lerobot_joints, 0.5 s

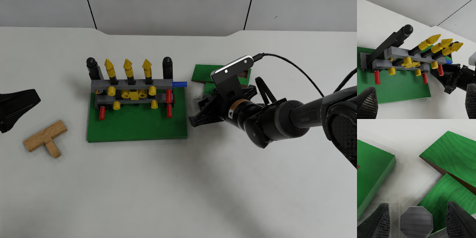R joints 25 124 -51 -7 -27 1, 420 -81 29, 65 39 -65, 51 -86 -1, 45. L joints 28 62 -25 -81 58 66, 274 237 250, 71 -55 -44, -16 -73 66, 69. Camera 11 -14 700, 47 0 -89, 1 -100 0
{"right_j1.pos": 25.3, "right_j2.pos": 123.7, "right_j3.pos": -51.4, "right_j4.pos": -7.1, "right_j5.pos": -27.4, "right_j6.pos": 0.8, "right_grip.pos": 45, "left_j1.pos": 28.4, "left_j2.pos": 62.3, "left_j3.pos": -24.8, "left_j4.pos": -80.8, "left_j5.pos": 58.0, "left_j6.pos": 66.4, "left_grip.pos": 70}

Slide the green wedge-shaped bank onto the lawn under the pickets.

{"right_j1.pos": 25.4, "right_j2.pos": 124.5, "right_j3.pos": -51.4, "right_j4.pos": -6.9, "right_j5.pos": -28.5, "right_j6.pos": 0.6, "right_grip.pos": 44, "left_j1.pos": 28.4, "left_j2.pos": 62.3, "left_j3.pos": -24.8, "left_j4.pos": -80.8, "left_j5.pos": 57.9, "left_j6.pos": 66.4, "left_grip.pos": 70}
